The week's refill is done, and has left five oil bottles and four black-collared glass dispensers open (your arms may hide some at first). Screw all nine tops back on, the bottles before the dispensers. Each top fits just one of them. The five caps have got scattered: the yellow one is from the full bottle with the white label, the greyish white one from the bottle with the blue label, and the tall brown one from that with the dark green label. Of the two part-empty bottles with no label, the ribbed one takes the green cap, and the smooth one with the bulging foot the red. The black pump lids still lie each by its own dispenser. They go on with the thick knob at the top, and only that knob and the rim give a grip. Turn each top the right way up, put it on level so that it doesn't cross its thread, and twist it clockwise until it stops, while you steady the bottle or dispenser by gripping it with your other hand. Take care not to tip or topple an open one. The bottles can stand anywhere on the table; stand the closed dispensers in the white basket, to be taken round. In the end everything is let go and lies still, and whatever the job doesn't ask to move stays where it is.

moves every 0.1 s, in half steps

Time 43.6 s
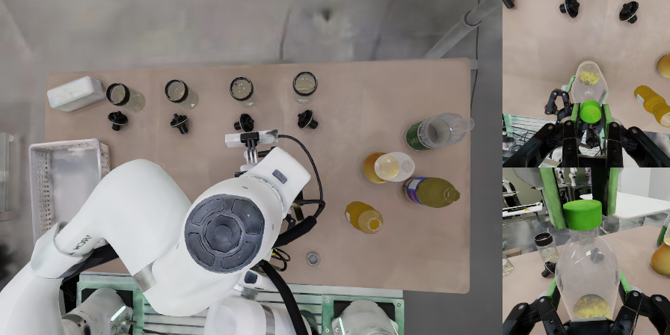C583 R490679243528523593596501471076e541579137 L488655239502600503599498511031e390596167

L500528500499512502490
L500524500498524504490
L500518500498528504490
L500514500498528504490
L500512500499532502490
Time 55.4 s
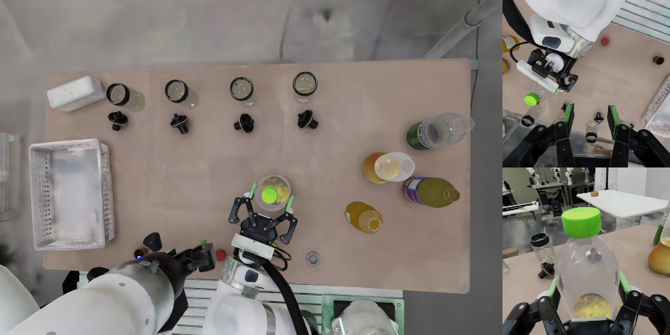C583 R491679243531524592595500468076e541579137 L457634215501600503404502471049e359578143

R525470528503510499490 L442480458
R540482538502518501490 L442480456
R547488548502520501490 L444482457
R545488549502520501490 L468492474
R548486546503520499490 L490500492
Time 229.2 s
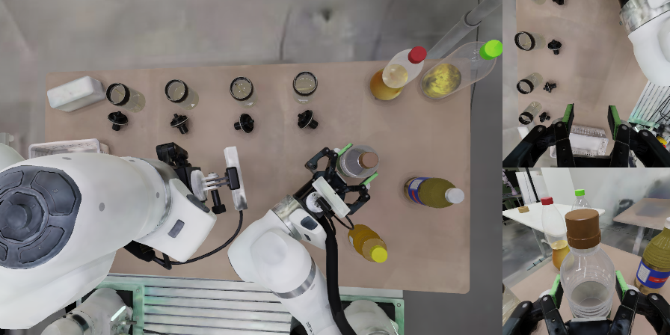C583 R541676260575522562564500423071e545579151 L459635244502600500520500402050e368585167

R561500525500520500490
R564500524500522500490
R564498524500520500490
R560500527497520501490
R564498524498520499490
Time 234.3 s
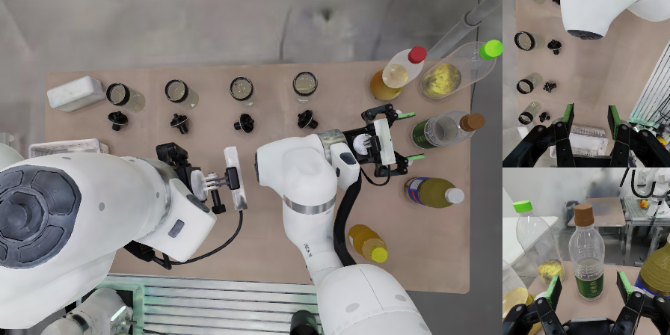C583 R567676270594526521521502402075e539585171 L459635244502600500520500402050e368586167

R458496498503504514466
R469504502502504520474
R480520507504508532483
R474516511505510541491
R472512510504508536500
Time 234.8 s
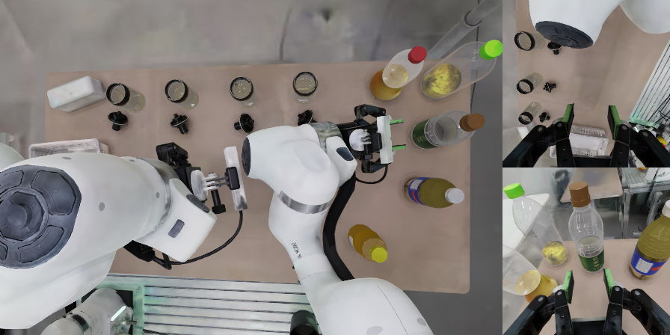C583 R557678271586549516513510401045e541584167 L459635244502600500520500402050e368586167

R471522507506508537500
R473520508505508539500
R472516510505508539500
R470516509506508537500
R471520507506508537500
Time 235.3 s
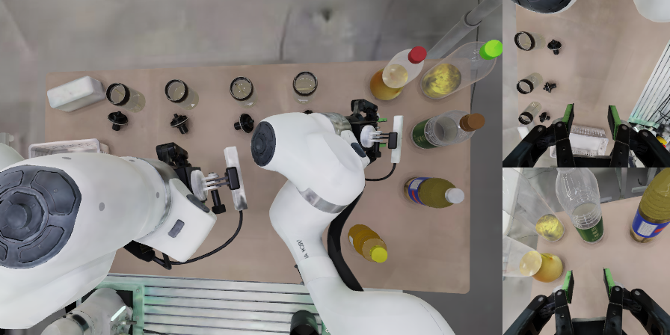C583 R549683273565574514500518402045e545582164 L459635244502600500520500402050e368586167

R473518508505508539500
R473518508505508539500
R473516508505508539500
R474516506506506533500 L517518516502490496532
R480512507504506528500 L534538532505480493532
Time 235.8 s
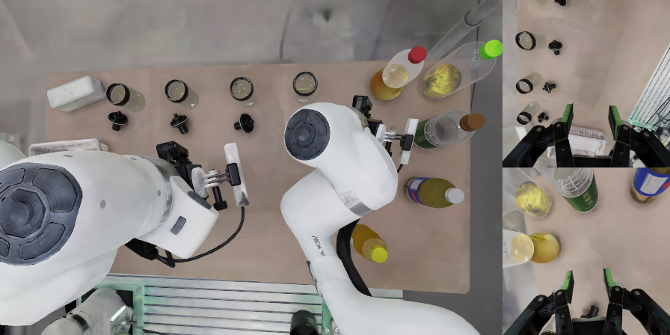C583 R542687275541590514487521403045e548581161 L460635244503600501523500403052e368586167

R481512505503506525500 L545552543507476494530
R479512509504506528500 L542552539509476493522
R482512508506506528500 L540542538510476491513
R483512504504504526500 L534540534510478491505
R481512505504504526500 L536546534513480490500
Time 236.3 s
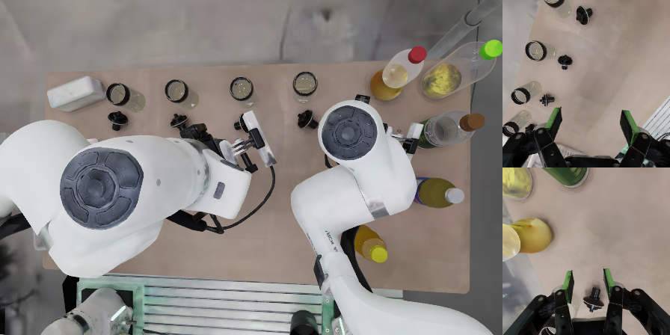C583 R536690276518597516476520405045e550580159 L471648255510599509545504411082e371589174

R477512508505506530500 L538548538516478487500
R482510508504504526500 L529540529514482488500
R482510506504504526500 L527542529516482487500
R475512507507508531500 L531544535520478484500
R482510506505504524500 L525538523515486489500
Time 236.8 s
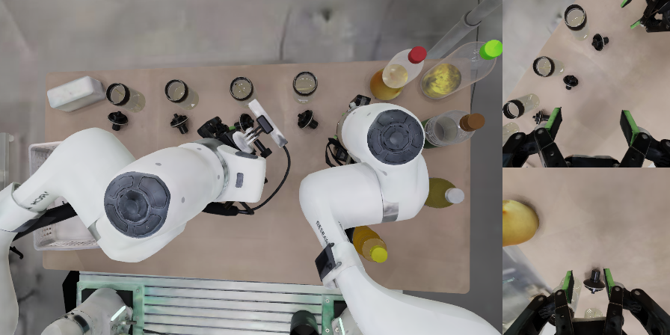C583 R530693277494598519466516407045e551580159 L479660263519595525561508421082e372590174

R498504504502500510500 L524538521516486487500
L528534531520482482500
L534554534527480477500
L533556529527482477500
L528544531529482477500
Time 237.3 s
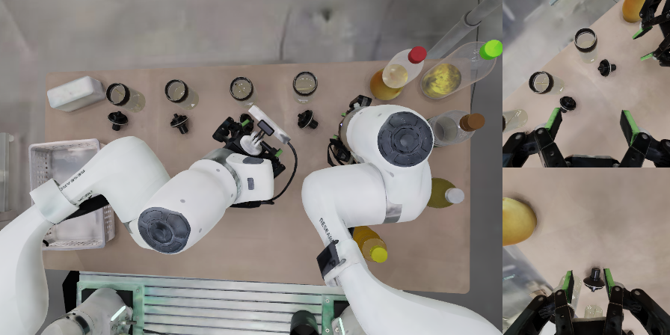C583 R530693277492598520466516407045e551580159 L486669270529585543573510432082e373591176

L527542529528482479500
L526542526529484477500
L526542526529486477500
L521534522528488479500
L515518515519492486500
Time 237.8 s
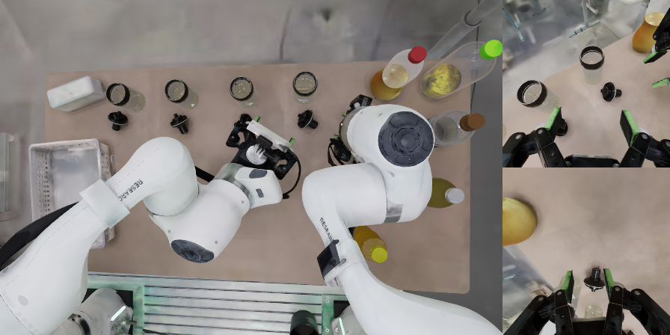C583 R530693278492598520466516407045e551580159 L492681276535565567584509447082e382596178

L516516513519492486500
L508512512513494490500
L518526514521492485500
L523532518526488480500
L523534523531488478500
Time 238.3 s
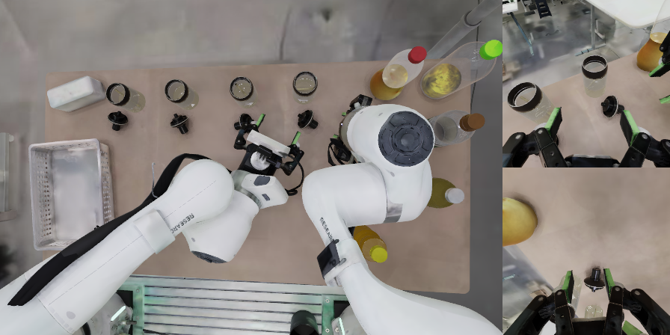C583 R530693278492598520466516407045e551580159 L495686280536548580589507456082e389601178

L524534514526490480500
L516520513520492484500
L507506509510496491500
L506508507507498494500
L506508507507498494500
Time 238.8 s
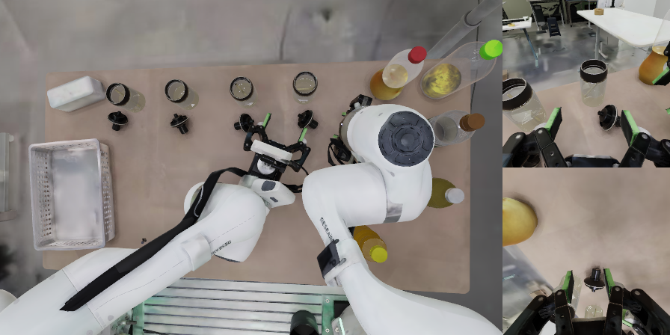C583 R530693278492598520466516407045e551580159 L498691283535534587592503462082e395606178

L508512506509496493500
L510514502509496493500e522516494
L509510504509496493500
L508510506509498493500
L507508505506498496500
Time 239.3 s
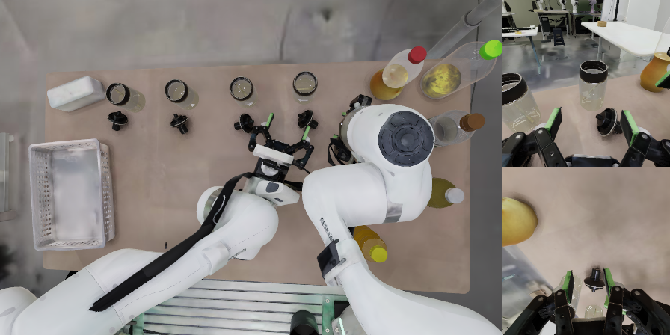C583 R530693278492598520466516407045e551580159 L500694284534525591594500465082e399609178

L504504502
hold
hold
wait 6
L510504528
L523510555
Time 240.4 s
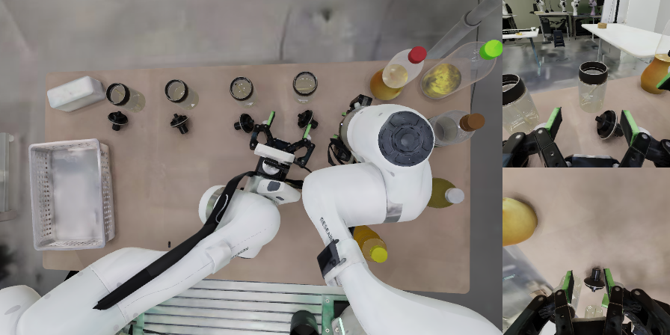C583 R530693278492598520466516407045e551580159 L501694287534524591594500465082e400612179

L530514569
L527514559
L525502549
L523498549
L519504553
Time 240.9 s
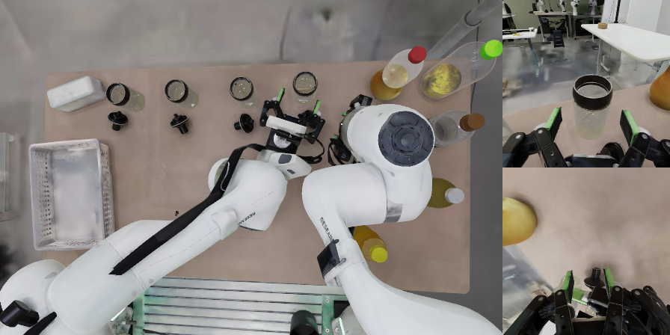C583 R530693278492598520466516407045e551580159 L507696301534524591594500465082e403624187

L516504539
L513502527
L508500512
L502502505
L499502502500500500460
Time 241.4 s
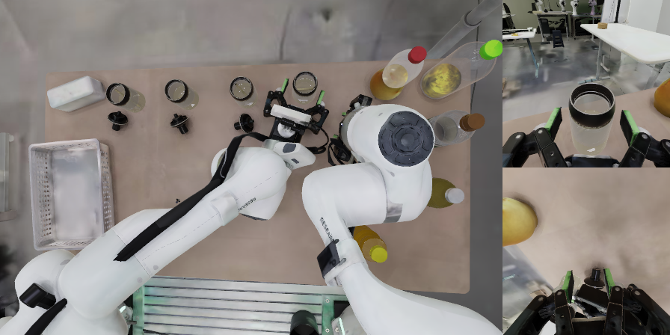C583 R530693278492598520466516407045e551580159 L509696306534524591594500465081e404629189

L499502502502500501460
L499502502502500501460
L499502502501500498460
L499502502501500498460
L499502502500500500460
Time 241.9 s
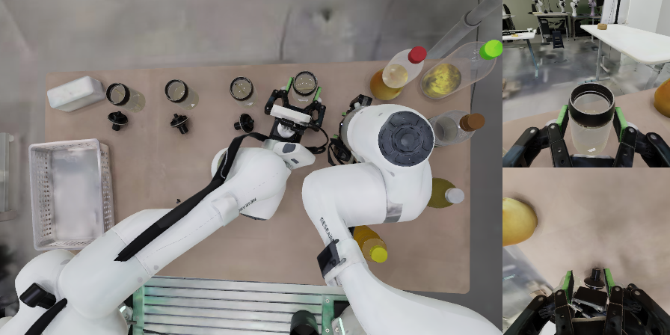C583 R530693278492598520466516407045e551580159 L509696306534523591594500465062e404629189

L499502502500500500460
hold
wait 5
L501472498
L501444498
L500418500
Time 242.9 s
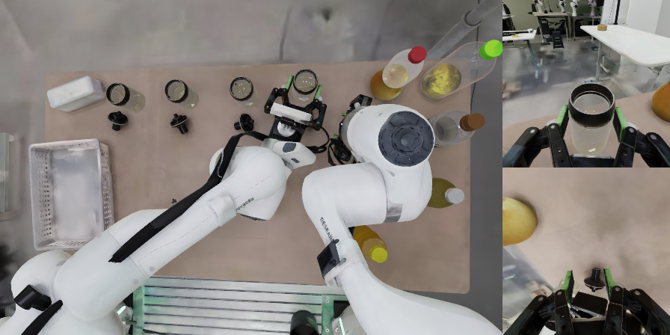C583 R530693278492598520466516407045e551580159 L509690306534523591594500465062e403627189

L498414499
L495428496
L493428491500498500490
L479440467500494500490
L463460448500490500490
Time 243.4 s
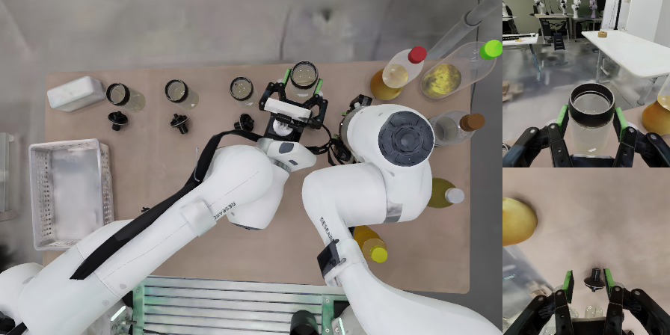C583 R530693278492598520466516407045e551580159 L506675303532524591594500467062e399616185

L464482450502490501490
L466484451502490501490
L461488453502490501490
L458490450500490500490
L462486445503490499490
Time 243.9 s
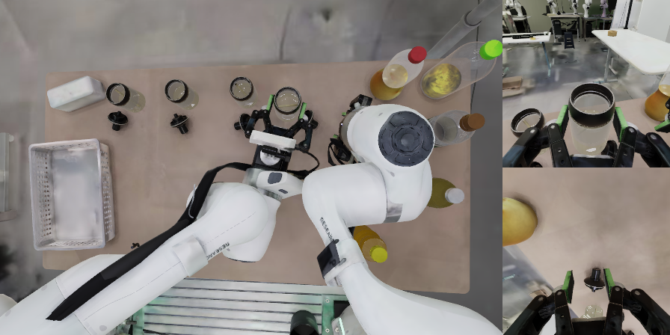C583 R530693278492598520466516407045e551580159 L498674290525524594597500474062e394604176

L460488446503488499490
L460492451503490499490
L461488447501490498490
L457486447501490498490
L460490451502490501490
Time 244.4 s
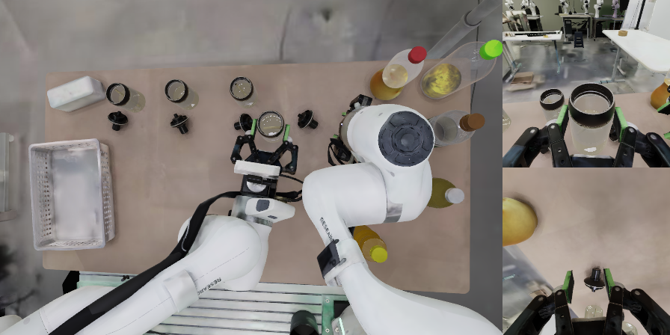C583 R530693278492598520466516407045e551580159 L488674277517524596598500482062e390596168

L462488445502490501490
L460490446501488498490
L460490451501490498490
L459488448503490499490
L457490447502490501490
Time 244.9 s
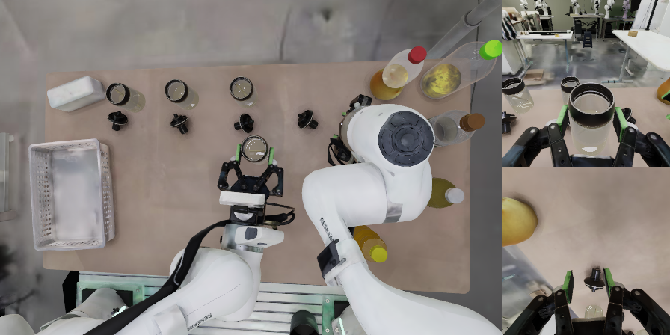C583 R530693278492598520466516407045e551580159 L479674264509524597600500491062e385590161

L462490450502490501490
L461488447501490498490
L457490447501488498490
L460490451502490501490
L461488447503492499490
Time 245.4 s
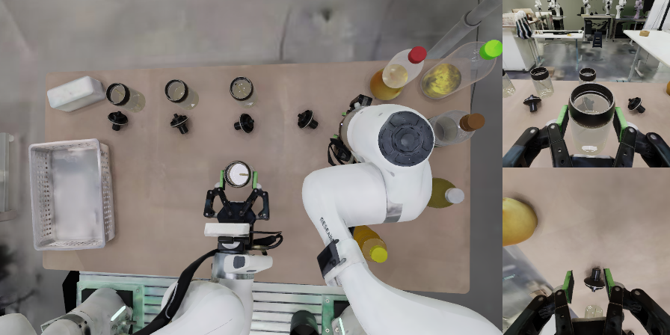C583 R530693278492598520466516407045e551580159 L471673250501524597600501498062e380586155

L459490448501490498490
L458492450500490500490
L461496449502490501490
L461508449503490499490
L467508460503492499490
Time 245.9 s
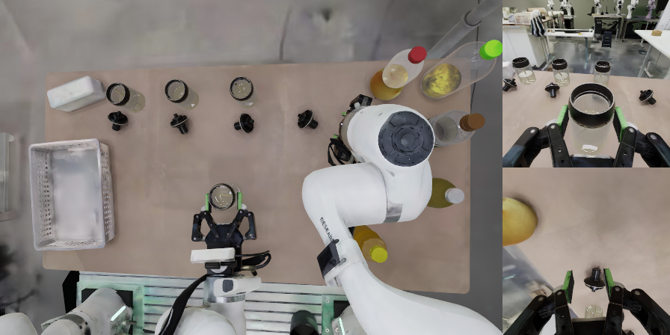C583 R530693278492598520466516407045e551580159 L461675238494524597600501506062e377584150

L481518477
L490530494501496498490
R486506503503504514500 L492552499
R472510506505508530500 L498552499
R469514507506508537500 L502540501
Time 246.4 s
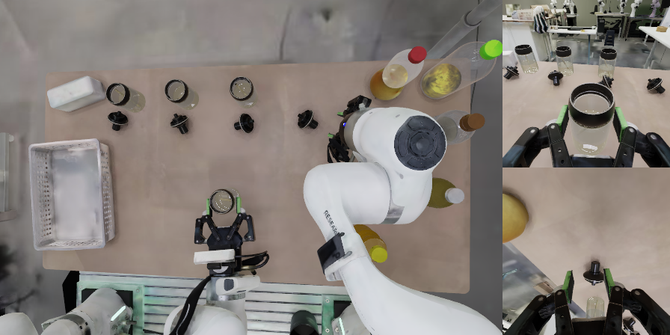C583 R526694278480595522460513409045e551580159 L459687235492524597600500508062e382586152

R475512507506506533500 L499532502
R478508506505504524500 L499522502
R478508506505504524500 L501516503
R479508504503506525500 L501512503
R479508504504504526500 L501510503
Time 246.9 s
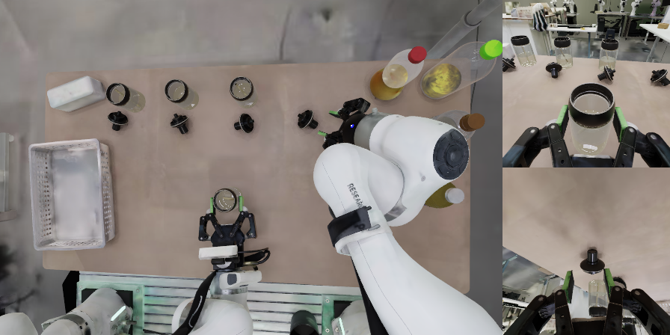C583 R521696280461588527453507412045e550581161 L459694235492524597600500508062e387589154

R488506504503502514500
R488502504502502512500 L501496503
R486502503501502513500 L499494502
R483504504504502517500 L497498501
R485508505504504517500 L499498502
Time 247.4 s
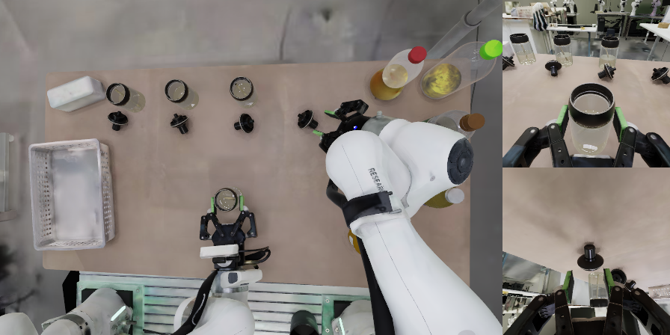C583 R518698281450581531450502414045e550581164 L459696235492524597600500508062e388590155

R486504503503502514500 L500498500
R491500501501500507500
hold
hold
hold
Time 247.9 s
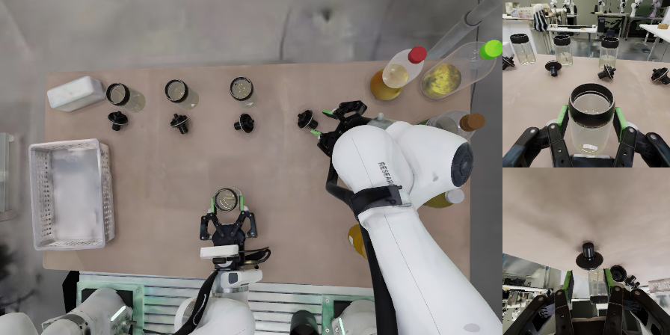C583 R517698281447578532449500414045e550582165 L459696235492523597600500508062e388590155

hold
hold
hold
hold
hold
R496530500499498502500
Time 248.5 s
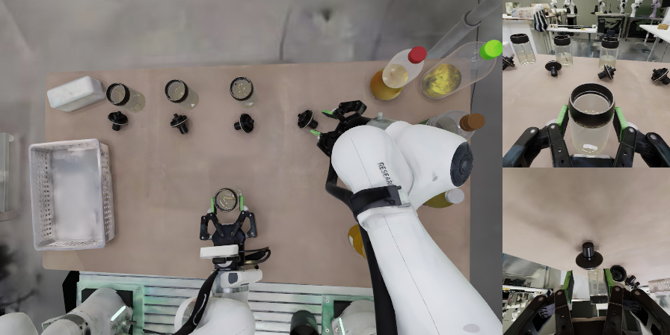C583 R516698281446578532449500414045e549582165 L459696235492523597600500508062e388590155

R492560499499494502500
R495568502501494503500
R491544511
R486522514
R486520507
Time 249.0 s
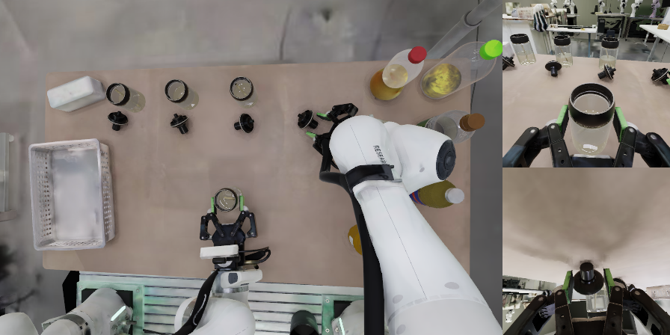C583 R514710281444578530452499412045e547585173 L459696235492523597600500508062e388590155

R492520508
R498508506
R498500504
R499502502501500498460
R499502502501500498460
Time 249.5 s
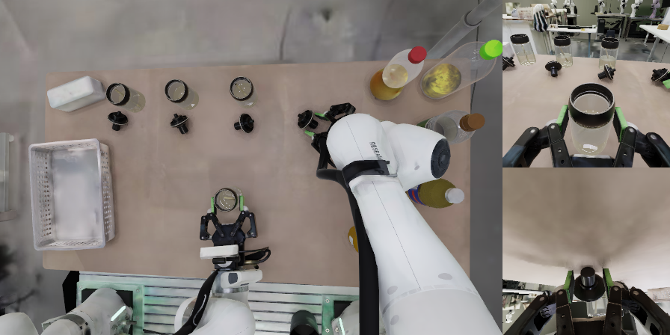C583 R513711282445578530452499412043e546586175 L459696235492523597600500508062e388590155

R499502502500500500460
R500502500500500500467
R500502500500500500475
R500502500500500500479
R500502500500500500479
R500502500500500500479
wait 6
R500476500
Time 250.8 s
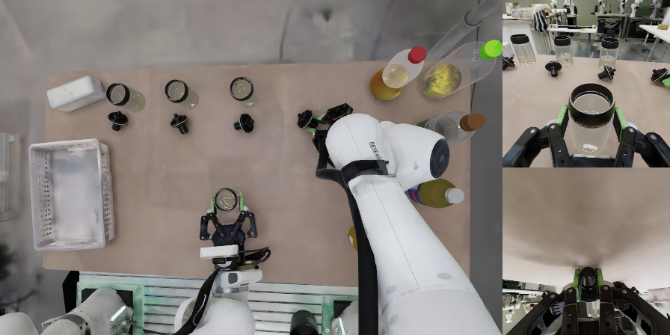C583 R513711282445578530452500412022e546586174 L459696235492523597600500508062e388590155

R500452500
R500428500
R500428496
R500462494522466488490
R500488496546434474490
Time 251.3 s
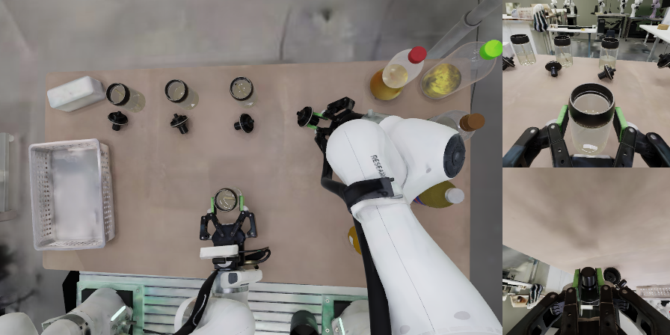C583 R513699282445578530461508408022e548583167 L459696235492523597600500508062e388590155

R501502498555422471490
R503498499555422471490
R500494500555422473490
R502494501555424473490
R500494500555422473490
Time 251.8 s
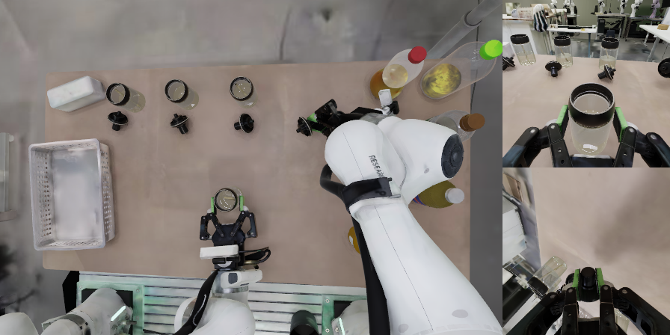C583 R513700282444578529544557430022e548583167 L459696235492523597600500508062e388590155

R501494498555422471490
R501494498555422471490
R501494498555424471490
R501496498555424473490
R503496499555422473490
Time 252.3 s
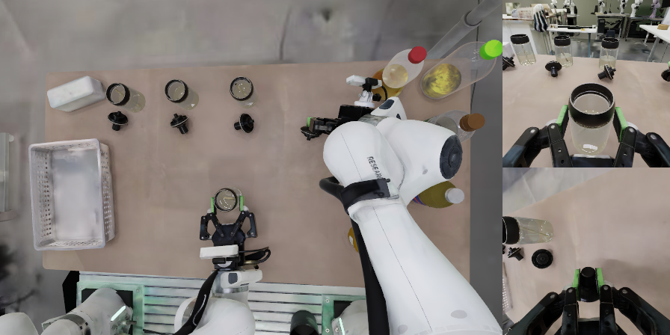C583 R514700282445579528583554512022e549583167 L459696235492523597600500508062e388590155

R501494498555422473490
R500494500555422473490
R500494500555424471490
R502494501555424471490
R501494498555424471490
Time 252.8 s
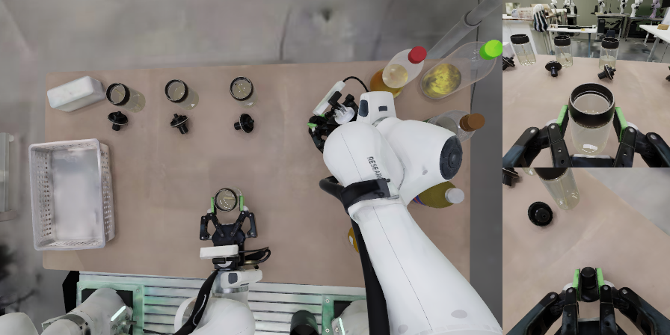C583 R514700283446579528554507584022e549583167 L459696235492523597600500508062e388590155

R501494498555422473490
R500450500529450493490
R497404501504476510490
R499370502493482517490
R501380498494482515490
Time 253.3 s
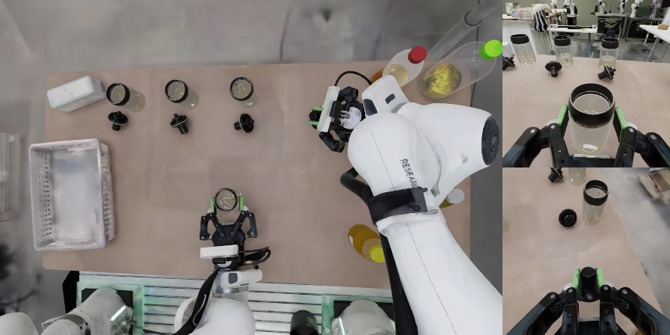C583 R513681283437574521522491597022e552581162 L459696235492523597600500508062e388590155

R489400489491480516490
R477400482492478518490
R464424466492476520490
R458450456492476518490
R465480464495482513490
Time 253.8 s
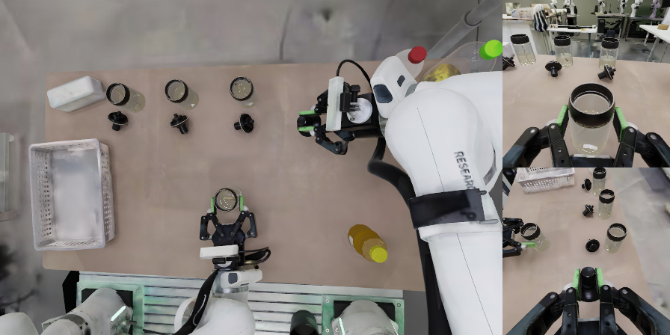C583 R505664276423564502503500600022e553581161 L459696235492523597600500508062e388590155

R464490468496484514490
R454496459496482516490
R450502453496482516490
R452502454496482514490
R451498451496480516490
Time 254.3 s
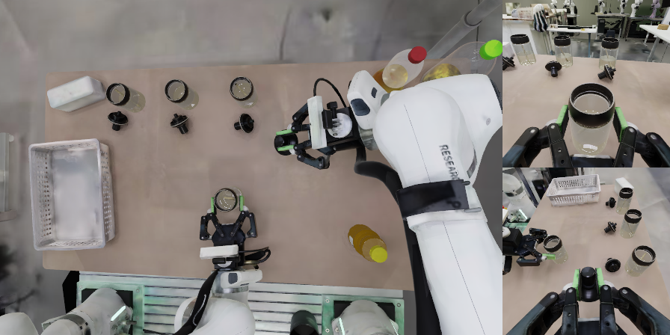C583 R493664265416553486486503599022e552581163 L459696235492523597600500508062e388590155

R453502452494482515490
R452506454494482515490
R450502449496480516490
R452502454496482514490
R452504454495482513490
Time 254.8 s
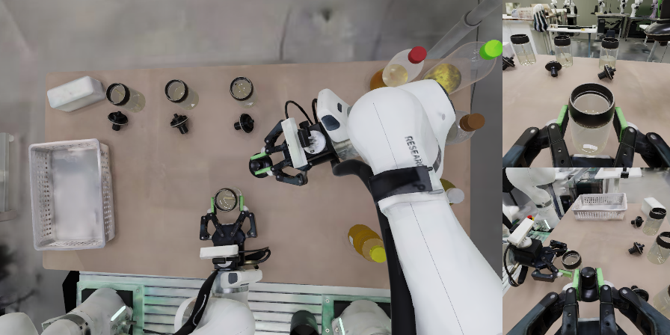C583 R480666253414541470469505595022e550583168 L459696235492523597600500508062e388590155

R449502451494480515490
R451502451496480516490
R451504456496482516490
R451502451494482515490
R452502454494482515490
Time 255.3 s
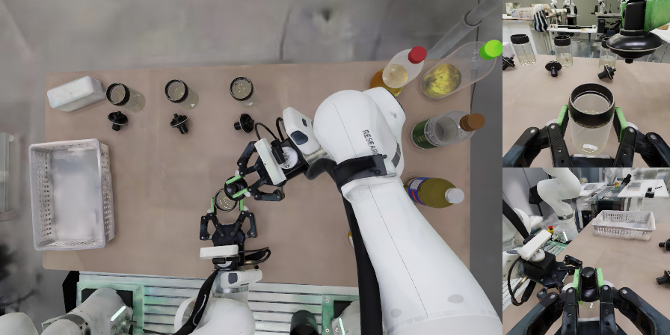C583 R467668240416527453452504588022e547585173 L459696235492523597600500508062e388590155

R460506462497484512490
R469506470498486510490
R476506475497490507490
R480504481497492507490
R486502486498494504490
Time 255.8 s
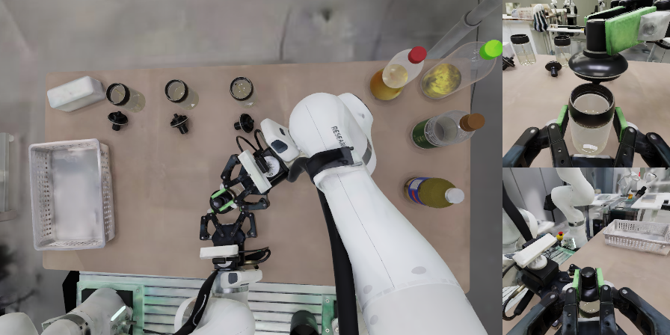C583 R459670233419519444443501582022e544588178 L459696235492523597600500508062e388590155

R494506493
R499508497
R501512498
R502512496
R502512496
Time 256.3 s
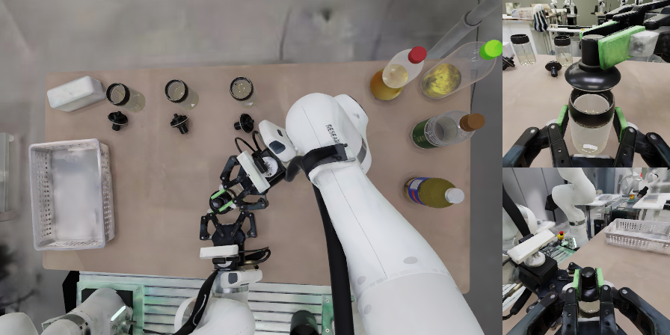C583 R459673233419518444443502582022e543589180 L459696235492523597600500508062e388590155

R502512496
R502506496
hold
R501496498
R501496498
R501496498
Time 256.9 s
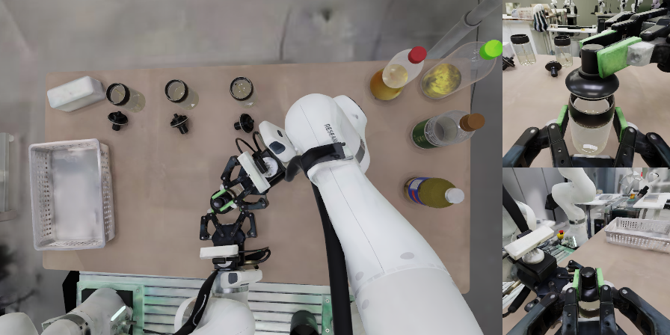C583 R459675233420519443443501582022e543590181 L459696235492523597600500508062e388590155

R502496496
hold
hold
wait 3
R499506502
R500512504
